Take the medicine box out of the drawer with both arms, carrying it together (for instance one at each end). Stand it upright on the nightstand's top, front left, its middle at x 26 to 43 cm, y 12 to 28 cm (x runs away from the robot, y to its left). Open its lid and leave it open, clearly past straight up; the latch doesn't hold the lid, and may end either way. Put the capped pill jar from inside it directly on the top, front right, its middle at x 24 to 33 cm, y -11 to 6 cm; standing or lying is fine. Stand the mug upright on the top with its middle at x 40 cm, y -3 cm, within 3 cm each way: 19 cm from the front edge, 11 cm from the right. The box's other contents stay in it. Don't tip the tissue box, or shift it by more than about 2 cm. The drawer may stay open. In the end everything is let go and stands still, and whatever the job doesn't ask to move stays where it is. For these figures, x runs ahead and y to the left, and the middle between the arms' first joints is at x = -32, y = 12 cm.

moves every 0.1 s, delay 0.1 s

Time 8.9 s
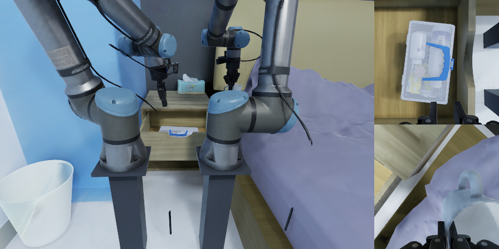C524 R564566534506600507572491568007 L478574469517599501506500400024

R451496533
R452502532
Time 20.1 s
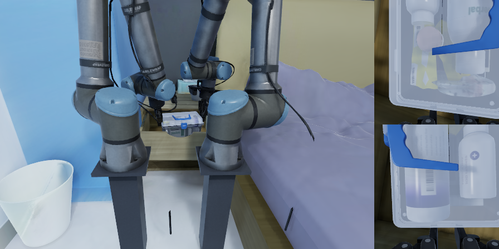C524 R524600497489599494474503596023 L469602484502596529527528408024

R493446515500493501500 L504445505501493499500
R492445519500493501500 L503444509501493499500
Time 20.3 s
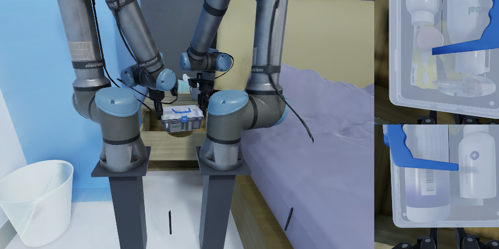C524 R524591500489599494470503595023 L469593484501596530531528409024

R490446523500492501500 L502445512501492499500
R486456534500492501500 L498454523501492499500
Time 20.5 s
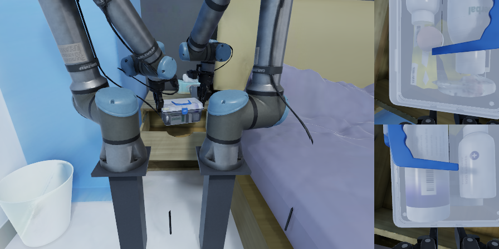C524 R523581504489599493466503594023 L468583485499595530535528411024

R482465543500491501500 L495462531501491499500
R478481553500491501500 L491478542501492499500
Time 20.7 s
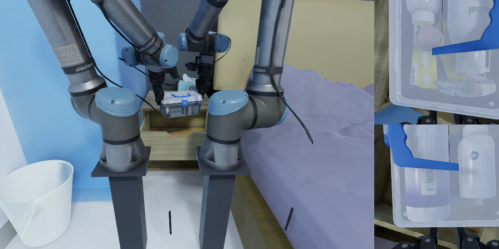C524 R521573510489599493461502592023 L467575489498595530540528413024

R477491555500492501500 L490488545501493499500
R476500557499493500500 L488498548501494499500
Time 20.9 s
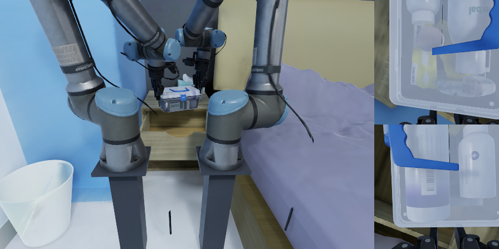C524 R517570520489599493456502590023 L465572496496595530545528415024

R476501556499493500500 L489499548501493499500
R476502556500492500500 L489500548501493499500
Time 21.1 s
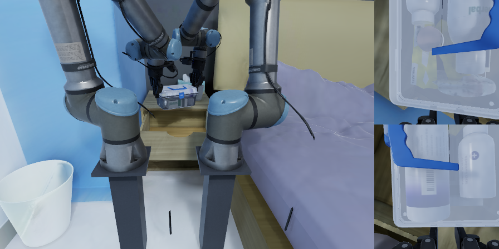C524 R513570531490599492452502588023 L463572505495595530548529417024

R477502556500492501500 L489499548500493499500
R476503556499493501500 L489499549501494499500
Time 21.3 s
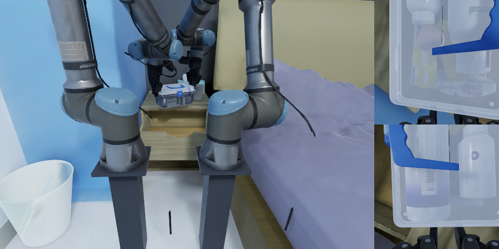C524 R510570541490599492448502586023 L460572513494595530552529419024

R476503556499493501500 L489499549501494499500
R478507550499494500500 L490505544501494499500
